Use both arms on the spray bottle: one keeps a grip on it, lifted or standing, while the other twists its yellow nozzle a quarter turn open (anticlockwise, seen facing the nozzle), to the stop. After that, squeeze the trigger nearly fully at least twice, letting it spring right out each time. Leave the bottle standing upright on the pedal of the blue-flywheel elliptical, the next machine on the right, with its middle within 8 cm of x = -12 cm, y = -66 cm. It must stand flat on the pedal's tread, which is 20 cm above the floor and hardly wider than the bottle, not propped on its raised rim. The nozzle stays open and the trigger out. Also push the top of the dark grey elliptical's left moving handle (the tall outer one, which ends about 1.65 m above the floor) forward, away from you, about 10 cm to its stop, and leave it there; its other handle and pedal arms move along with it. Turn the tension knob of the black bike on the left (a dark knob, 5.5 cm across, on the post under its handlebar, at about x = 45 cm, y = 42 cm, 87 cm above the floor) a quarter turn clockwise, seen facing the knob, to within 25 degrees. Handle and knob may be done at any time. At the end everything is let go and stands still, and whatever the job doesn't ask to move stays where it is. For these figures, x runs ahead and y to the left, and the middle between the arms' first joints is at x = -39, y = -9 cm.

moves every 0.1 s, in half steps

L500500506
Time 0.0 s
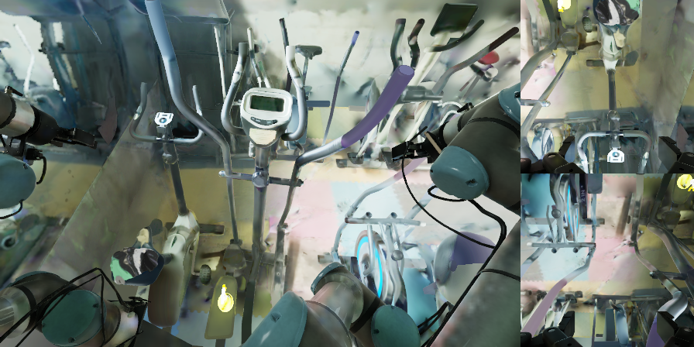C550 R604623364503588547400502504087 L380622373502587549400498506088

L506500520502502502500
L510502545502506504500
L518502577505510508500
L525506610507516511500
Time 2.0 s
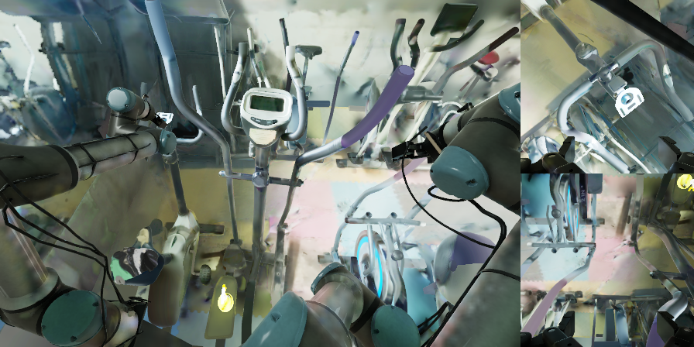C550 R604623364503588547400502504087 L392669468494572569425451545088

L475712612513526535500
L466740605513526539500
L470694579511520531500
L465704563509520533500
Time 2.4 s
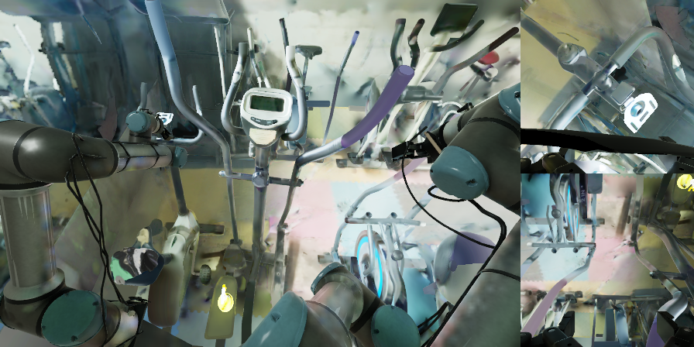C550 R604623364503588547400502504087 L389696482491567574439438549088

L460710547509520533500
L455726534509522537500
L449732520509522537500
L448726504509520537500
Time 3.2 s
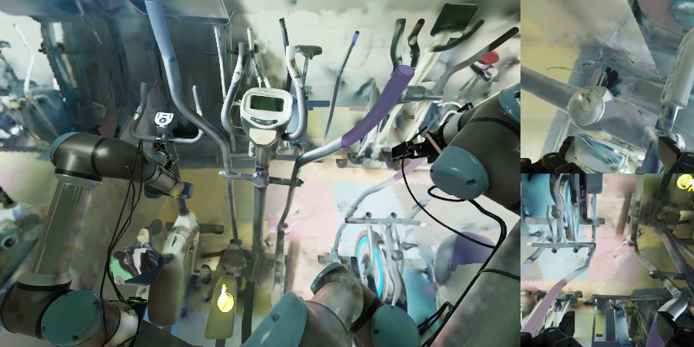C550 R604623364503588547400502504087 L378745486485559580467421552088

L474590480503506516500
L483558485503504510500
L489534491500502506500
L494518495
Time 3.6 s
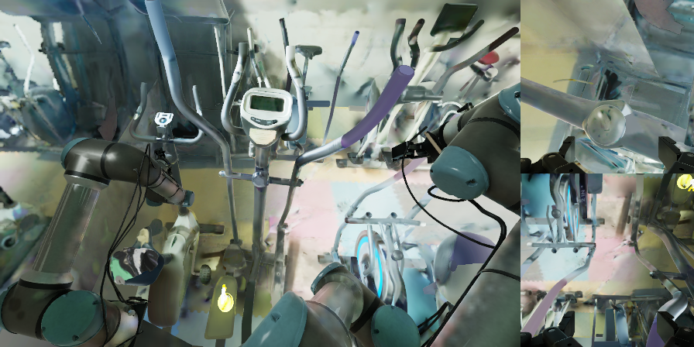C550 R604623364503588547400502504087 L376753484484557581472419552088

L496508498
L496504500
hold
hold
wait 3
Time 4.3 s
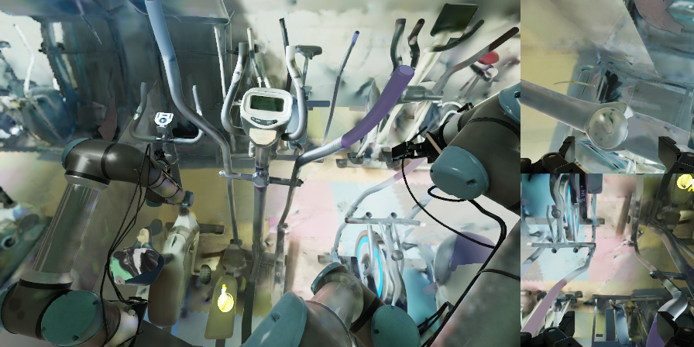C550 R604623364503588547400502504087 L376754484484557580473419552088

hold
L497518516
L488548549
L483564566
L487558557
L489542541
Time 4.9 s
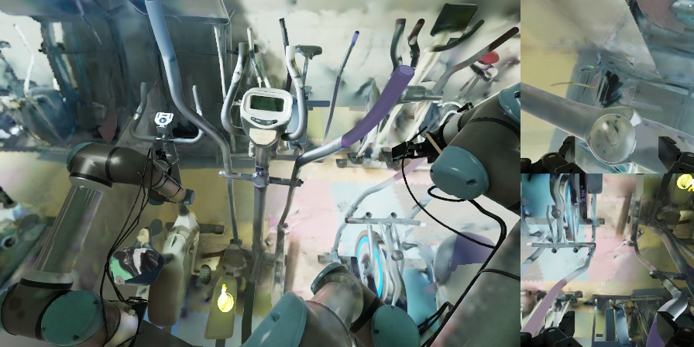C550 R604623364503588547400502504087 L374760490484557580473419552088

L494524523
L499512510
L500506504
hold
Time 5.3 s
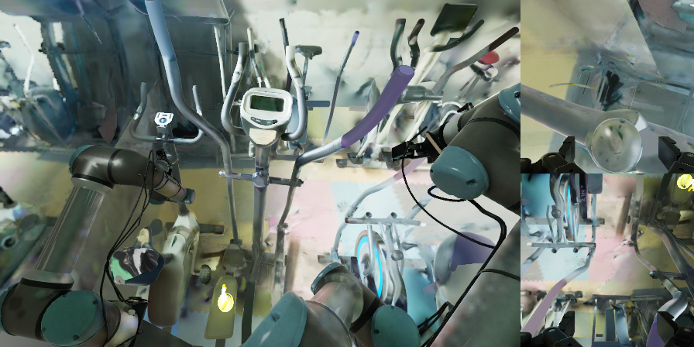C550 R604623364503588547400502504087 L373762492484557580473419552088

hold
hold
hold
hold
L500498500500500500467
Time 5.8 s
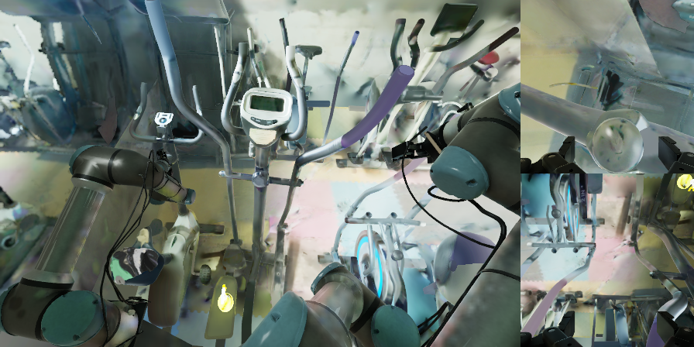C550 R604623364503588547400502504087 L373763492484557580473419552088

L500498502500500500467
L500498502500500500467
hold
L500498500500500500483
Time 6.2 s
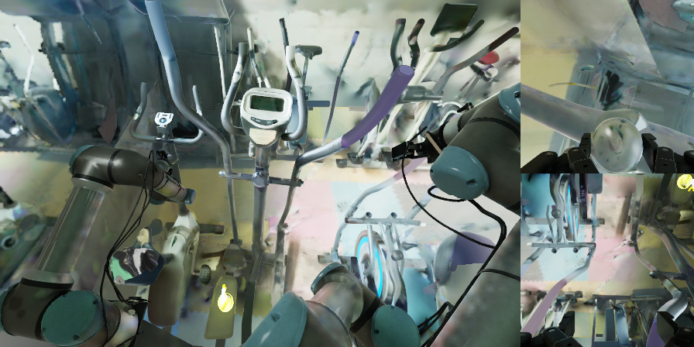C550 R604623364503588547400502504087 L373762492484557581473419552056

hold
L500502500497512516500
L500502500494522531500
L500502500489542559500
